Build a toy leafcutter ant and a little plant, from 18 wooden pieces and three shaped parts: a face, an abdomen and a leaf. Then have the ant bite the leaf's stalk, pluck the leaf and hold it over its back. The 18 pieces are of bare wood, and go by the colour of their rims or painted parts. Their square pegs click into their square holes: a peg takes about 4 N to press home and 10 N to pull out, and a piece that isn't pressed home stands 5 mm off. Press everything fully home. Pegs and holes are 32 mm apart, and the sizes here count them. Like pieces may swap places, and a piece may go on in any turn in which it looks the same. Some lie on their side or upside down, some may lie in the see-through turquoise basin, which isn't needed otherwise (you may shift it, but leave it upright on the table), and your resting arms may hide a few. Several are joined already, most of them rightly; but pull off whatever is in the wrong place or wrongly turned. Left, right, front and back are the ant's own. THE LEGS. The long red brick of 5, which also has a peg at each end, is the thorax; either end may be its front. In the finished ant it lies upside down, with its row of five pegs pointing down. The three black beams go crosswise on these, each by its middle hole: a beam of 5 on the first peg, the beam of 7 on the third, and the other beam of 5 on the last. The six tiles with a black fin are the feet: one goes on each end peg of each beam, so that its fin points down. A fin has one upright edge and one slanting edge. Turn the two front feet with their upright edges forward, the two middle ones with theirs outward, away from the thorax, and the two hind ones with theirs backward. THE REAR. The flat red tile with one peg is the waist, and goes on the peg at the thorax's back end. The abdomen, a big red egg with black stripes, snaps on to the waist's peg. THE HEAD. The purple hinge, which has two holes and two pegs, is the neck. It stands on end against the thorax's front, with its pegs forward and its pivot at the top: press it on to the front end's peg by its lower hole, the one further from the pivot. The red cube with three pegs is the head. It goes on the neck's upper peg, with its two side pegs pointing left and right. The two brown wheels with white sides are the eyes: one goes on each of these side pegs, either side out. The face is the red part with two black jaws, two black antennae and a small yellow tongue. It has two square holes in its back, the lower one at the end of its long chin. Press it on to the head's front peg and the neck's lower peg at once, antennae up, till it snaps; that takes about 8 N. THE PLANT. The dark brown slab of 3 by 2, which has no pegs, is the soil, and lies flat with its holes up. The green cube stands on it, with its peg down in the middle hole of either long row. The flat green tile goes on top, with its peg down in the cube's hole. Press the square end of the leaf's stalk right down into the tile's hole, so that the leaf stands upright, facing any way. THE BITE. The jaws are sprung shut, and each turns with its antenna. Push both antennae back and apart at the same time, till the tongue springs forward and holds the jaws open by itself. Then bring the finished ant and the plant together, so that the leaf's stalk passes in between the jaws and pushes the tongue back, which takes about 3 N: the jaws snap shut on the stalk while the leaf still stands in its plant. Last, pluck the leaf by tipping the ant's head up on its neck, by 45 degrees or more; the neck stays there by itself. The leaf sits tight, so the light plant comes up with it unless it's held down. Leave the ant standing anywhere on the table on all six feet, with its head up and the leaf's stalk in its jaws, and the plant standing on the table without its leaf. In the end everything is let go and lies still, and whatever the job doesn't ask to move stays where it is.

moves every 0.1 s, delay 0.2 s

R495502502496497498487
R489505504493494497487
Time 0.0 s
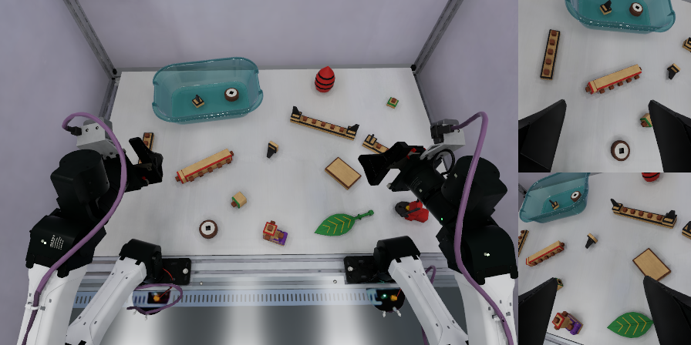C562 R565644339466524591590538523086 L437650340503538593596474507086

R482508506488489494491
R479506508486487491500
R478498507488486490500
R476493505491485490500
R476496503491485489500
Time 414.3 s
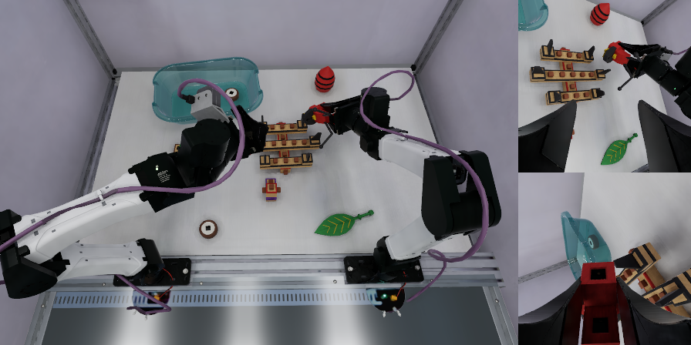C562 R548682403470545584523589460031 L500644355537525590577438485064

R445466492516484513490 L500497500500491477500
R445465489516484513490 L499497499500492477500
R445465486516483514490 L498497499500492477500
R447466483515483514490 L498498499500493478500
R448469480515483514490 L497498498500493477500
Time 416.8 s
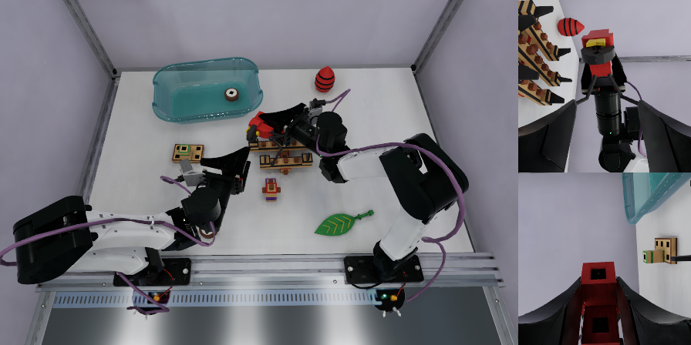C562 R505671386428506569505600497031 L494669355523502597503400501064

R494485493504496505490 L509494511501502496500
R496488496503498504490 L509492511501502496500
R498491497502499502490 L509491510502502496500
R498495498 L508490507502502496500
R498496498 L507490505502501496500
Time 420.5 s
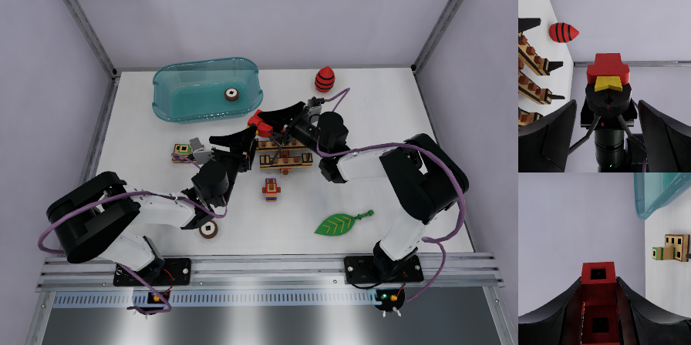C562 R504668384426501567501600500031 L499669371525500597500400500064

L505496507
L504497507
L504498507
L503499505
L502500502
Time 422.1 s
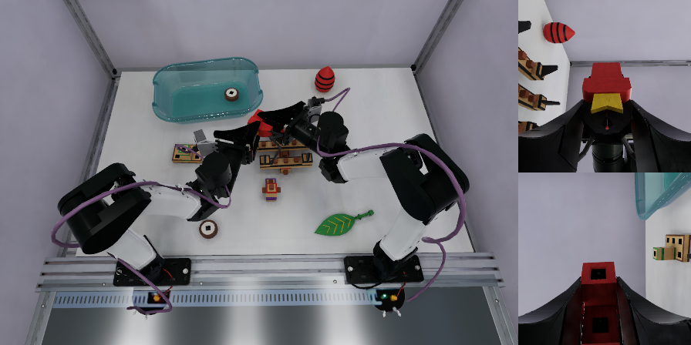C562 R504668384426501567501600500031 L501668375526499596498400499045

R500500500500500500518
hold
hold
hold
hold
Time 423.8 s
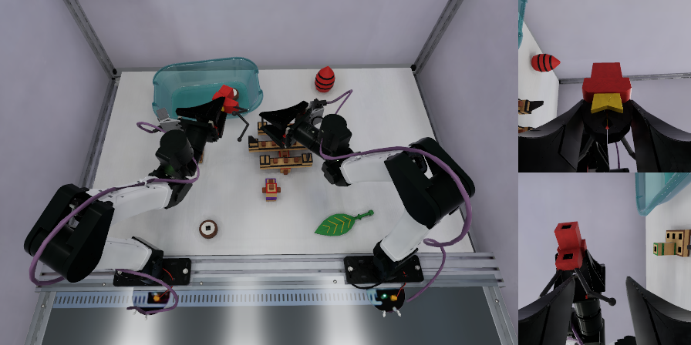C562 R508665378425499566500600501051 L477653386524492597496400493045

R534506478 L480468510498493500490
R538505490500505500500 L477479517497488500490
R541500502501508500500 L475496523495485501490
R539499511501509500500 L476510526493483502490
R540505517499511499500 L472519528493481501490
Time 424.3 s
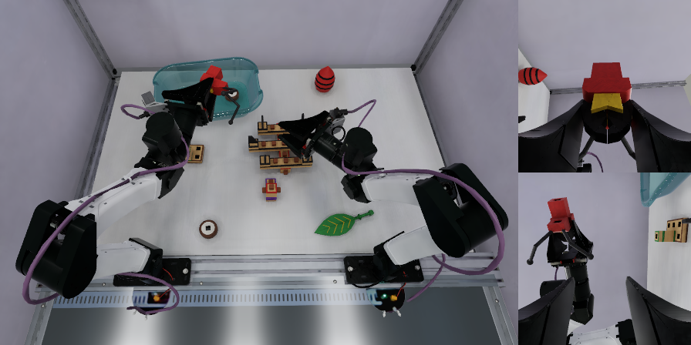C562 R520663373427496568499600504051 L472643390517491598496400491045

R540512519497512499500 L469519527495480500490
R538517519495512499500 L468514524498480499490
R540521520494512498500 L474513517500484499490
R540521520493513499500 L481511509502488499490
R539522520493513499500 L487511504503492498490
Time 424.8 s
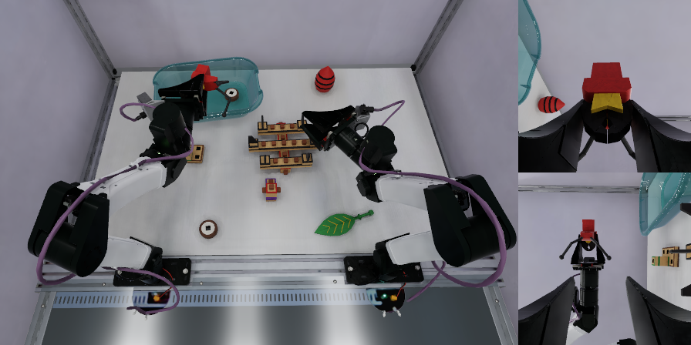C562 R536662381440495580499600506051 L463653400496500600500400500045

R542522519493513499500 L488517501502493499490
R544522519493514499500 L488527500500493499490
R544521517493514499500 L488532498499494500490
R529521512493509500500 L496535488499495500490
R515521506493505500500 L503535478500496500490
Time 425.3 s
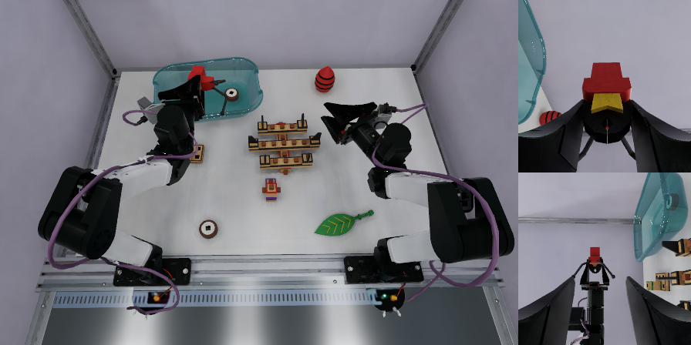C562 R550662387453495588500600506051 L461658402491499600499400499045

R507521503493502500500 L508531473501496499490
R505521503493502500500 L517523486498499503490
R505521503493502500500 L521513501495501506490
R505521503493502500500 L526509513491503511490
R505521503493502500500 L534508519488506514490
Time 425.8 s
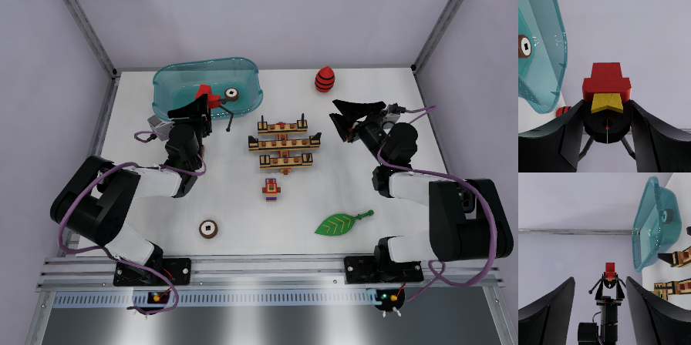C562 R553662388455495589500600505051 L466669398492502600500400502045

R505521503493502500500 L530511514488505514490
R505519503494502500500 L532521510484507517490
R504513502495502500500 L535528508482509520490
R502506501 L541526508480511522490
R501502500 L545524505480513523490
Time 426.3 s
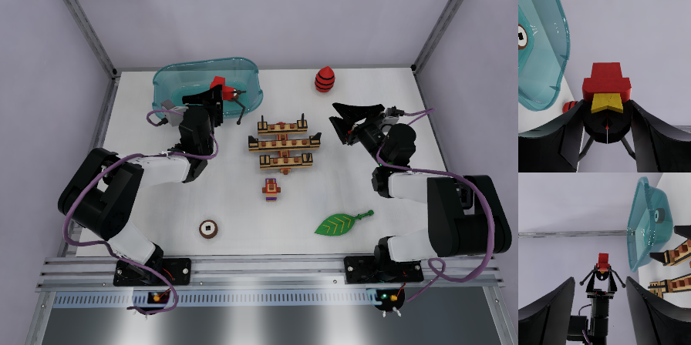C562 R554667388456500590501600500051 L478668406498512599513402512045

L543525499479514524490
L540526495479514525490
L536527490479514525490
L533527485479514525490
L530525480479515525490
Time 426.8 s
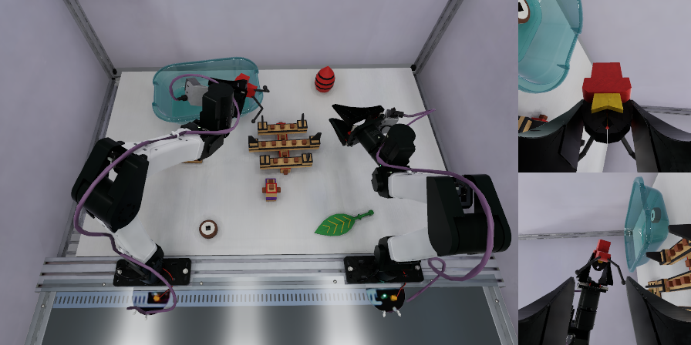C562 R554668388456501590501600499051 L492669410508528596533409525045

L527523477479515525490
L524522473479516525490
R501498500 L521522469480516525490
R500498500 L517524465480516525490
R500498500 L515524461480516525490
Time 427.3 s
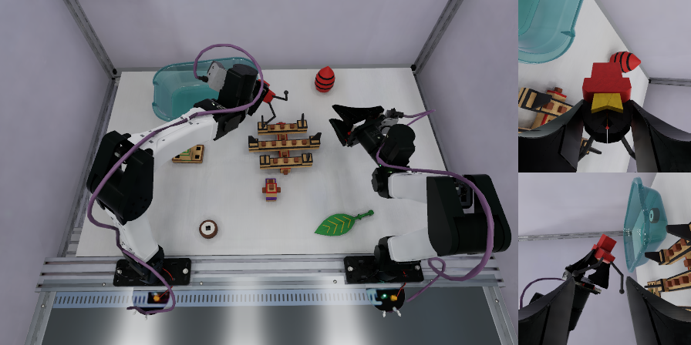C562 R554668389456502590501600498051 L505670407516549586555423533045

R500497500 L512524459480517525490
R500497500 L509522457480517524490
R500497500 L505521454481517524490
R500497500 L502520452481517524490
R500497500 L499518450481518524490
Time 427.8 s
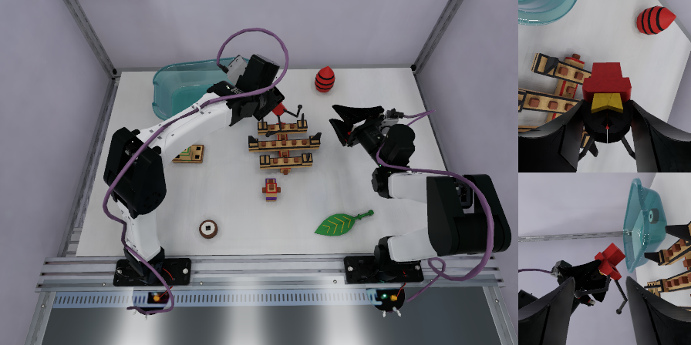C562 R554668389457502590501600498051 L513672395519569570577445533045

R500497500 L497516449481518524490
R500497500 L492514447481518524490
R500497500 L489513445481518524490
R500497500 L486510443481519524490
R500497500 L483508442480519524490
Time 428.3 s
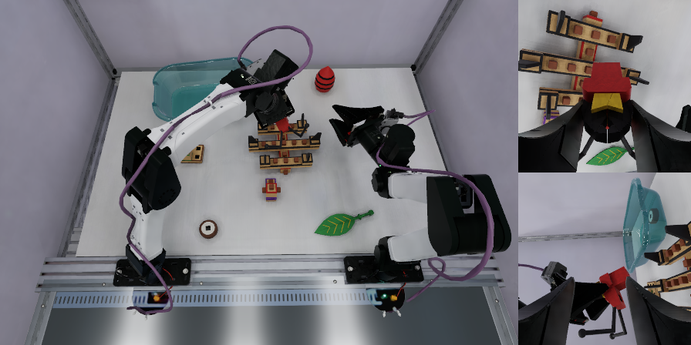C562 R554668389457502590501600498051 L516673383517582554590465526045

R500497500 L480507441480519523490
R500497500 L476507440480519524490
R500497500 L475521444481517522490
R500497500 L476530451484515520490
R500497500 L479530463488511516490
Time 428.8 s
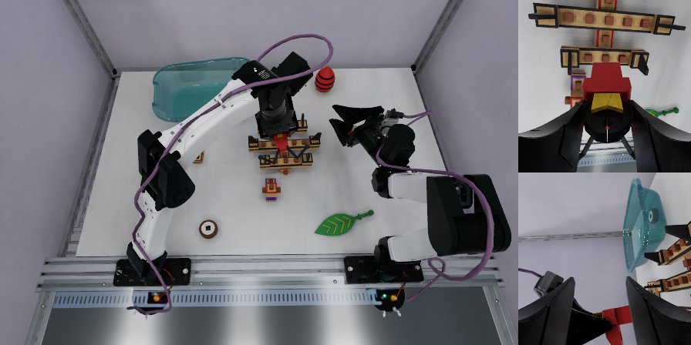C562 R554668389457502590501600498051 L515673368510593535598485512045

R500497500 L481532473491507513490
L485524483495505508490
L488522487497504506490
L491517489499504504490
L492509492500503503490
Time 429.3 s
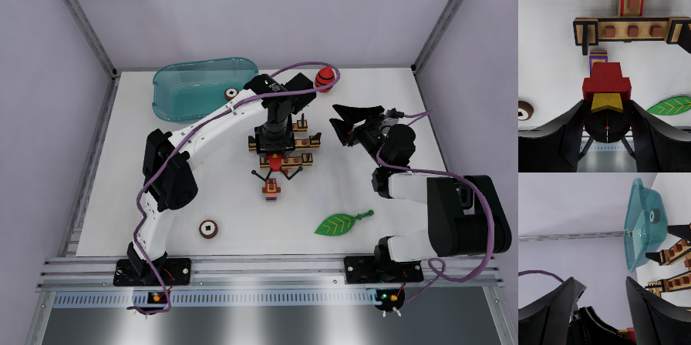C562 R554668388457501590501600499051 L512685360501597524600497506045

L492505492501503502490
L492503491501503502490
L490504490500503503490
L490503490500503503490
L490501490500503503490
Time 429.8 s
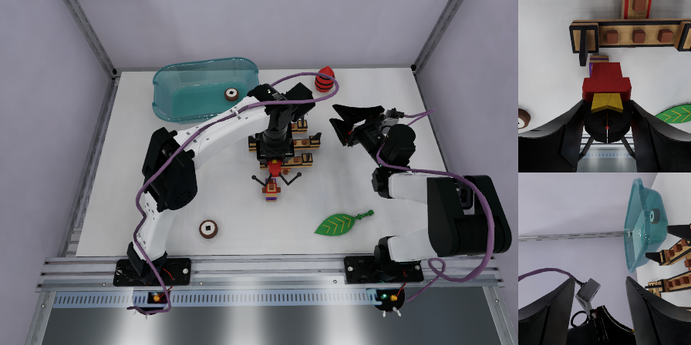C562 R554668388457501590501600499051 L512691361502597524600497506045

L490499490500503503490
L490497490500503503490
L489495490500503503490
L489495489500503503490
L488495488500503504490
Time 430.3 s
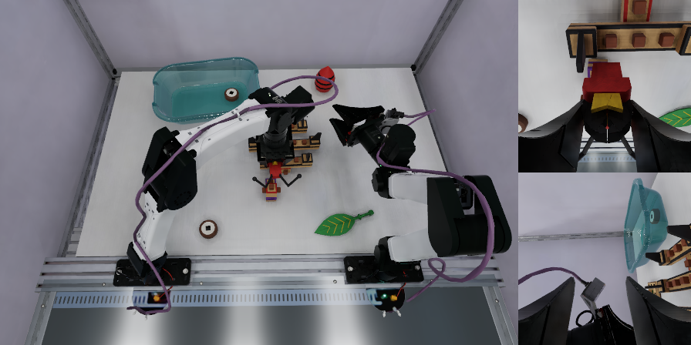C562 R554668388457501590501600499051 L513692361502597524600496506045

L488494488500503504490
L488493489500502504490
L488493489500503504490
L488493489500503504490
L488493489500503504490
L488493489500502504490
L488493489500502504490
L488494489500502504490
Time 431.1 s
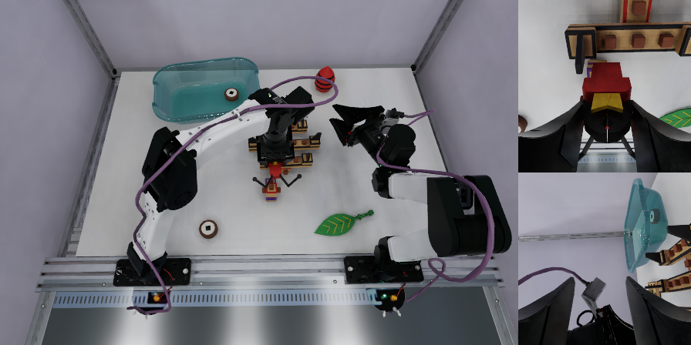C562 R554668388457501590501600499051 L513692361503597524600496505045

L488496490499502504490
L488498490499502504490
L489498490499502504490
L489498490499502504490
L490497491499502504490
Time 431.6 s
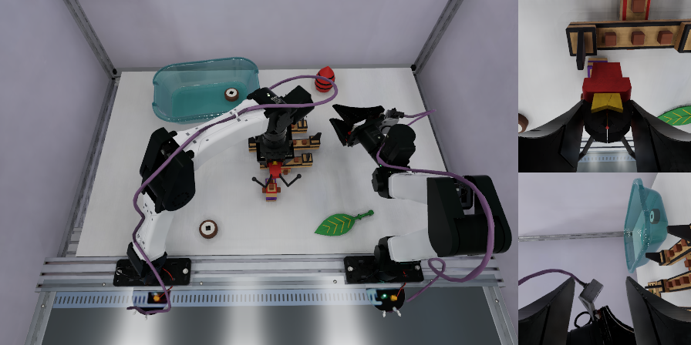C562 R554668388457501590501600499051 L513692360503597524600496505045

L490497491499502504490
L490497491499502504490
L490497491499502504490
L490497491500502504490
L490497492500501504490
L492498494500501503490
L494499497
L494501498
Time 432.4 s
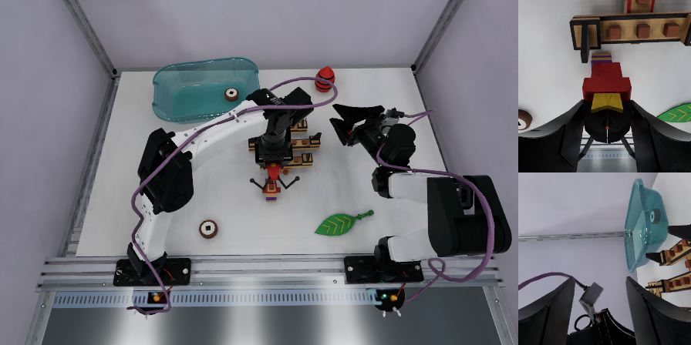C562 R554667389457501590501600499051 L512691359502597524600497504045

L494501498
L494506496
L495510495
L495512494500501502490
L499508497
L501505498
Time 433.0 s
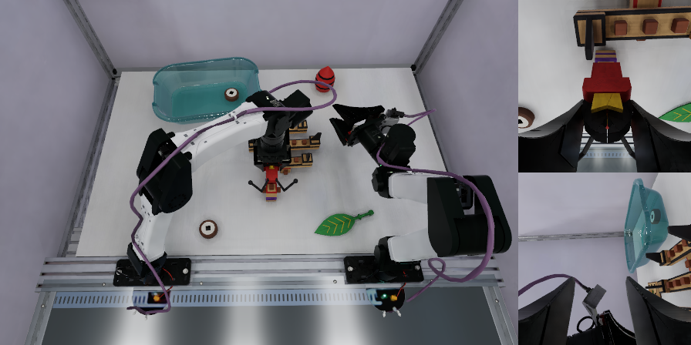C562 R554667389457501590501600499051 L510694357500598522600500503045

L502504498
L501505496
L501506496
L501505497501500500490
L501503499
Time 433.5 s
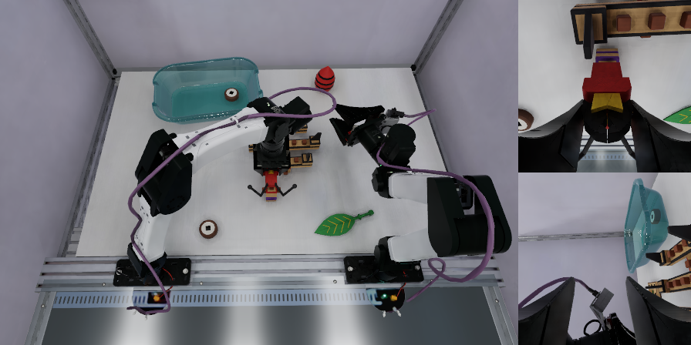C562 R554667389457501590501600499051 L510696355500598522600500502045

hold
hold
hold
hold
hold
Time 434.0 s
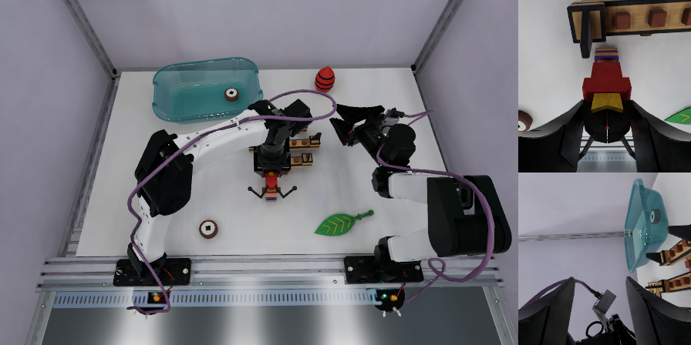C562 R554667389457501590501600499051 L510697355500598522600499501045

hold
L500500502
L500502502
L500503502
L500504502
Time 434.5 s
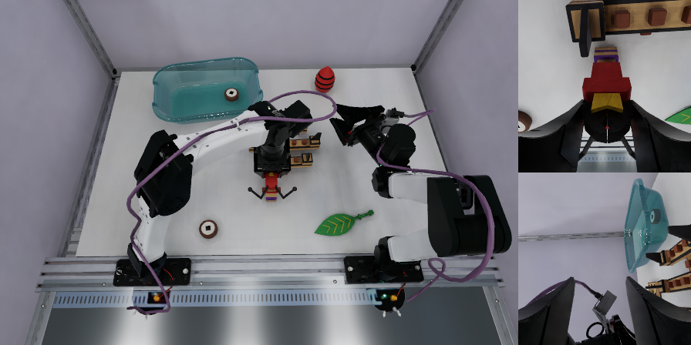C562 R554667389457501590501600499051 L511697355501597522600499501045

L500504502
L500505502
L499506502
L498507503500499502490
L499506502
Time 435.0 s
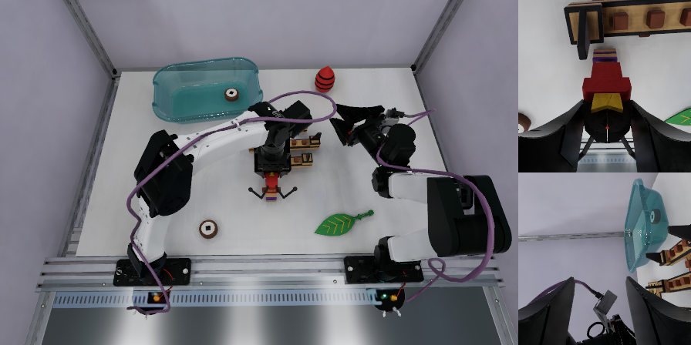C562 R554667389457501590501600499051 L511698355501597523600499501045

L500506501
L500507499499500502490
L500508498498500503490
L498508498498500503490
L497508498498499503490
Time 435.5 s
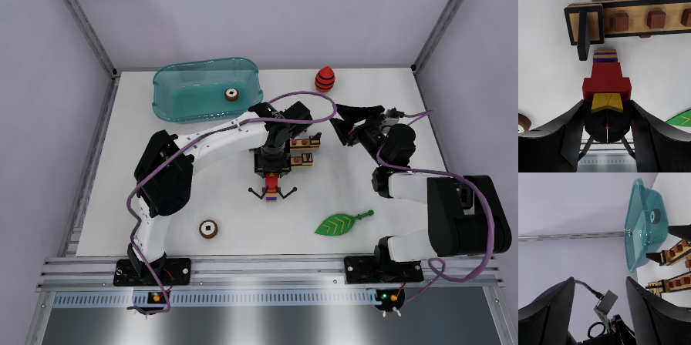C562 R554667389457501590501600499051 L511698355501597523600499501045

L495509500498499504490
L494510500498499504490
L494510502498498504490
L495511503498498504490
L497513501498501506490
L499514499497504507490
L499514500496504507490
L500513502494503506490
L498511503495498504490
L497510503495493501490
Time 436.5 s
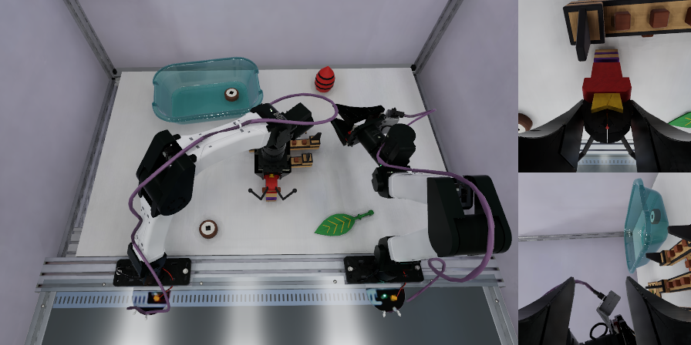C562 R554667389457501590501600499051 L511699354499598522600501500045

L496510500497493499490
L496510499499494498490
L496510499500500498490
L497510499501505499490
L498510499500503502490
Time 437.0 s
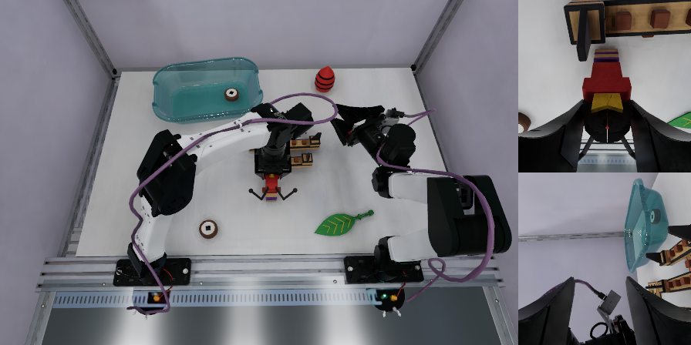C562 R554667389457501590501600499051 L510699354500597523600499502045

L499510500499500505490
L499510501497499505490
L498510502496499505490
L498510502496500505490
L498510502496500505490
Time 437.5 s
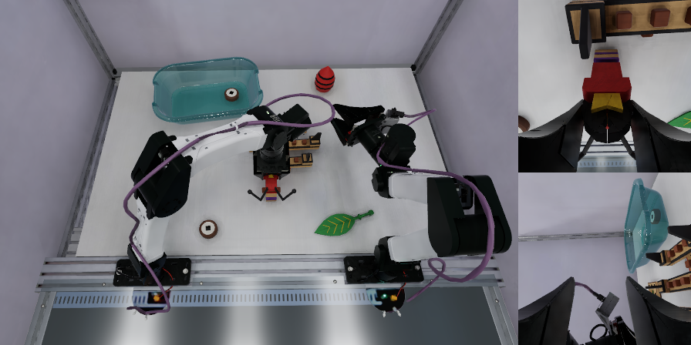C562 R554667389457501590501600499051 L510699354501597524600499501045

L499510501497500504490
L499510501497500504490
L499510501497499504490
L498510502497499504490
L498510502497499504490
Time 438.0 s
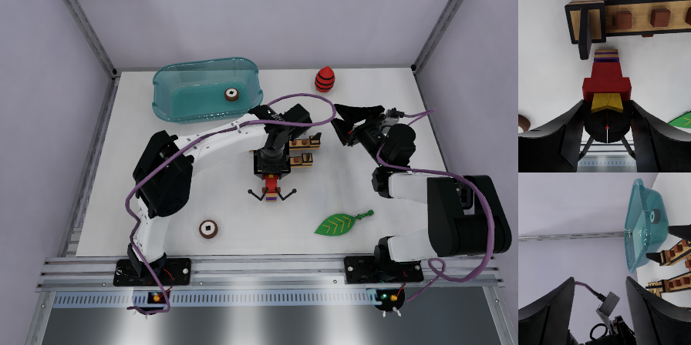C562 R554667389457501590501600499051 L510699354501597523600499501045

L498510502497500504490
L499510501497500504490
L499510502497500504490
L499510502497499504490
L498510502497499504490
L499510502497500504490
L499510502497500504490
L498510502497500504490
L499510501497499504490
L499510501497499504490
L499510501497500504490
L498510502497500504490
L498510502497500504490
L498510502497499504490
L499510502497499504490
L499510501497499504490
L499510501497500504490
L498510502497500504490
L499514501496503507490
L499519499495506511490
L499519500493506511490
L498519502492505509490
L494519501492497505490
L492519500493489502490
L490519497496489499490
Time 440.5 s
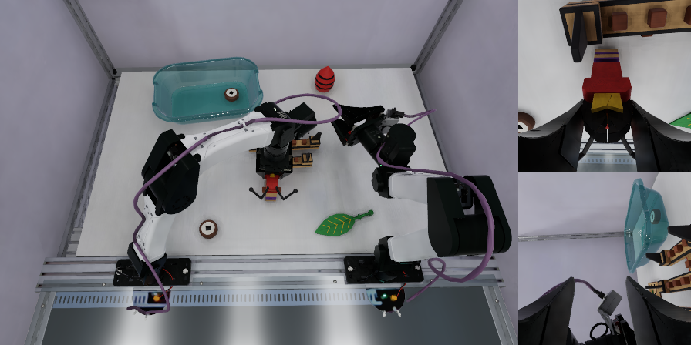C562 R554667389457501590501600499051 L511699355497598521600504498045

L488519495498491498490
L489519495498493499490
L492519496498502502490
L494519496498510504490
L494519495498507507490
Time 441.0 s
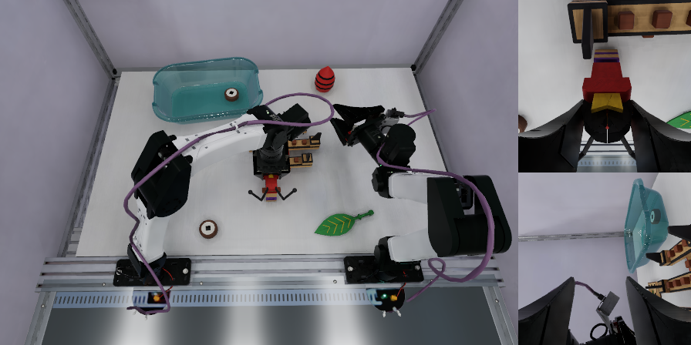C562 R554667389457501590501600499051 L510699354502597524600497504045

L496519496497502509490
L495519498495500510490
L495518500494499509490
L496513501494499507490
L495514500495499506490
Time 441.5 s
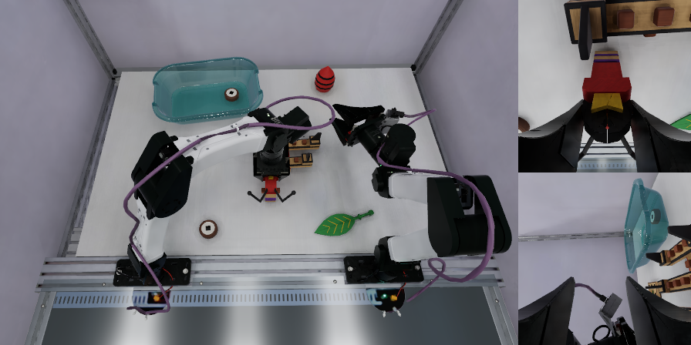C562 R554667389457501590501600499051 L510700354500597524600500501045

L496514499495500506490
L496514499495500505490
L496514499495500505490
L496514499495499505490
L496514499495499505490
L496514499495499505490
L496514499495500505490
L496514499495500505490
L496514499496500505490
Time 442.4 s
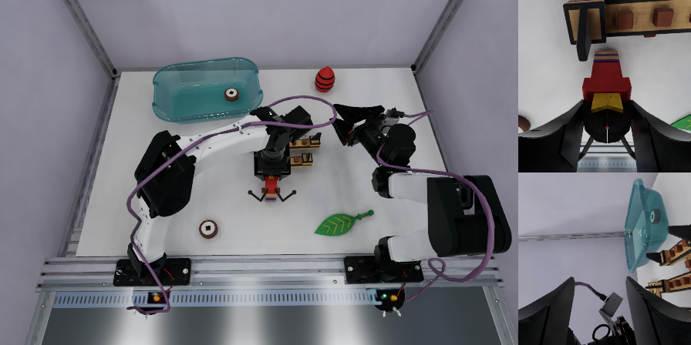C562 R554667389457501590501600499051 L510700354499597523600501501045

L496514498496499504490
L496514498496499504490
L495514498496499505490
L495514498496500505490
L495514498496500505490
L496514499496500504490
L496514499496500504490
L496514498496500504490
L495514498496499505490
L495514498496499504490
L496514498496499504490
L495514498496500505490
L495514498496500505490
L496514498496500504490
L494516498497500504490
L493518498498499503490
L491523496497499504490
L489527495496499506490
L488529494495500507490
L487531494494500508490
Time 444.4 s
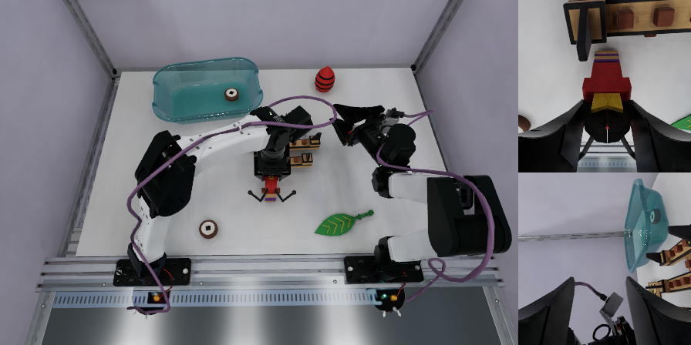C562 R554667389457501590501600499051 L510700354500597523600500501045

L486533493494500509490
L485535492493499510490
L484536491493499511490
L482538490492499511490
L482538490492500511490
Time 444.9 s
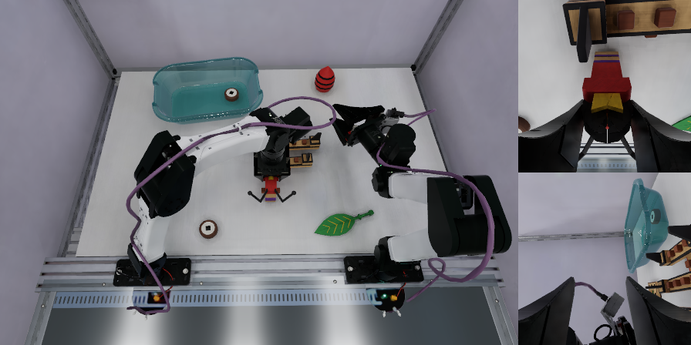C562 R554667389457501590501600499051 L510701354500597523600500501045

L482538490492500511490
L482538490492500511490
L482538490492499511490
L482538490492499511490
L482538490492499511490
L482538490492500511490
L482538490492500511490
L482538490492500511490
L482538490492499511490
L483538490492499511490
L482538490492499511490
L482538490492500511490
L491519495496500506490
L500500500500500500490
L500501499500500500520
L499501500500500500520
L499502500500500500518
L499502501
L499502500
L499502500
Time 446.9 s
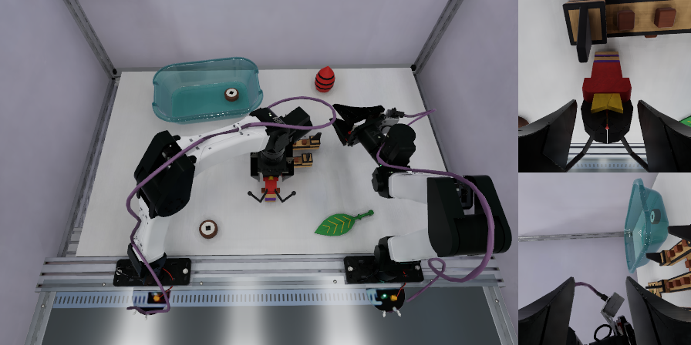C562 R554667389457501590501600499051 L510701354500597523600500501063

L499502500
L499502500
L499502501
L499502500
L498502501
L499502500
L499502501
L499502500
L499502501
L499502500
L499502500
L499502500
L499502501
L498502501
hold
R494503506498499498513 L500486498
R488505512495498497513 L501471496502500498500
R482508518492497495510 L502456495502500497500
R484509515493498495500 L504457498503499496500
R478515515490497492500 L502450498503499496500
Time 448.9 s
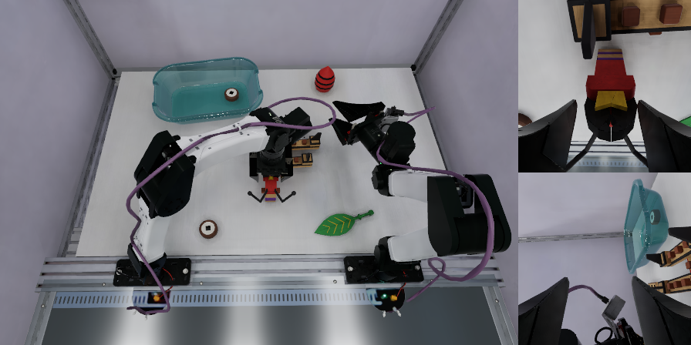C562 R553667391456503590501600497063 L509699353498597522600502501063

R474521516487497490500 L497450496502498497500
R471521518486497489500 L494452495
R468518518486496487500 L486456505501495500500
R469518515485496486500 L477461515500492500500
R472516513486497486500 L473469520500491501500
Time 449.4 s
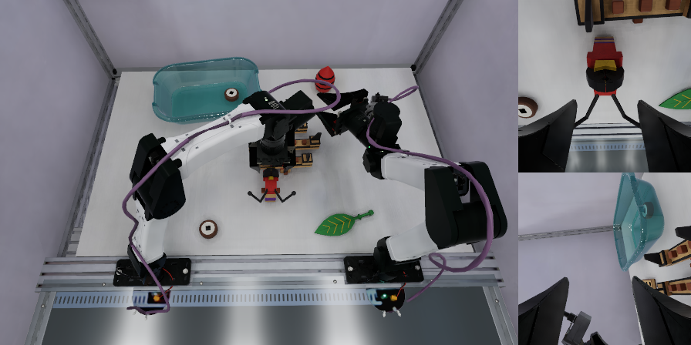C562 R541668398451517585511598486063 L510682353502597525600497501063

R472519507486496485500 L467477528500489502500
R472524502485496484500 L465483530499490502500
R473527499485496484500 L468488529500491502500
R473526495486495483500 L467491531499491502500
R475525492486494482500 L466494531499492503500
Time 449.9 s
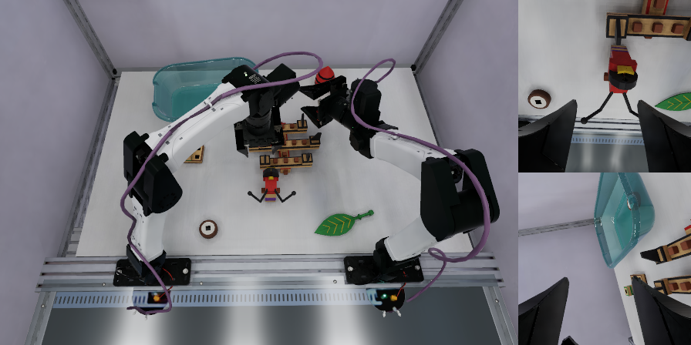C562 R530669402449533580524594477063 L500674362499597526599497515063

R477523490487494483500 L468495530499493503500
R478521487488494482500 L465496528499493503500
R479521484488494482500 L463496526498493503500
R480521483488494482500 L464495524499494503500
R482519481489493482500 L463488521501494502500
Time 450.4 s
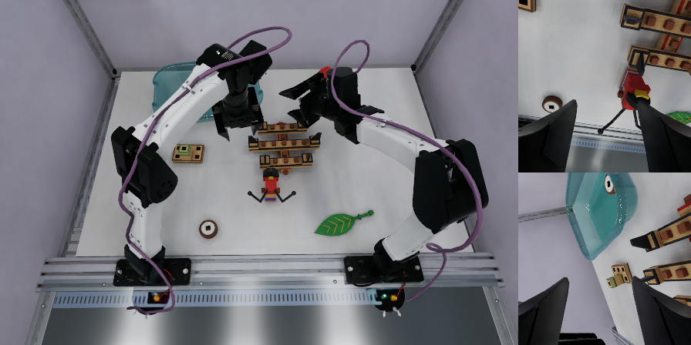C562 R520671399450550571541586469063 L487671372495597525596498527063

R485519480489493482500 L463483516502494501500
R487518478489493482500 L461478513503494500500
R492517482492494485500 L470479510504496500500
R491516477491493483500 L469474502507496498500
R490516473491491481500 L468469494509497497500
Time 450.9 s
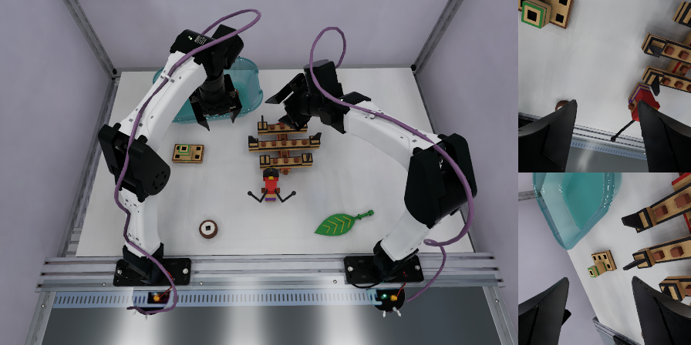C562 R512673394453563562556575466063 L473668379491596525592498538063

R490513476492492483500 L471471492509497497500
R490511470492490481500 L472469489513497496500
R493513465490490478500 L476471488515498495500
R498513472492492481500 L484482491511500497500
R498511467492490480500 L491485500509500497500
